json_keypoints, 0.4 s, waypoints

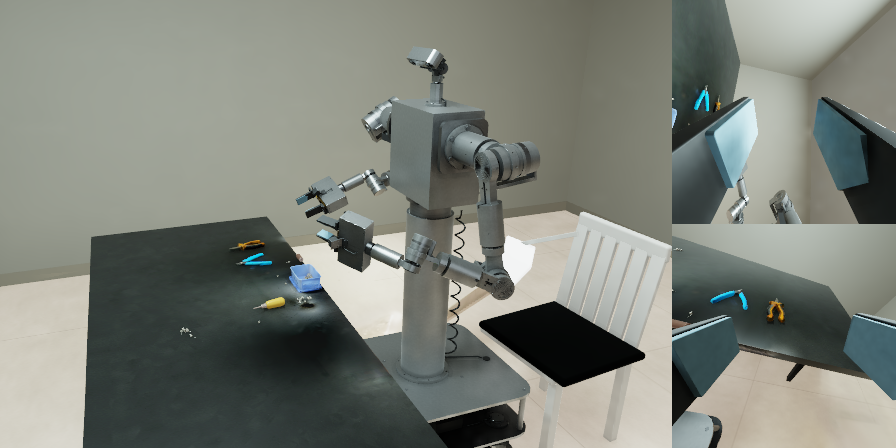R 310 -410 126, 93 -1 -37, 9 -96 27, 82. L 433 173 264, 58 -79 19, 6 28 96, 43. Camera 943 1679 854, -32 -88 -34, -94 34 0
{"right": {"points": [198.3, -408.9, 170.3, 305.0, -361.4, 112.3, 314.6, -459.1, 139.7]}, "left": {"points": [362.6, 267.4, 240.7, 434.7, 181.5, 293.7, 430.7, 163.9, 233.8]}}

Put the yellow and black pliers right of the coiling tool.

{"right": {"points": [214.2, -407.3, 179.5, 320.8, -360.1, 121.1, 330.3, -457.9, 148.3]}, "left": {"points": [359.7, 267.6, 241.2, 432.3, 183.6, 296.3, 428.1, 164.3, 237.0]}}
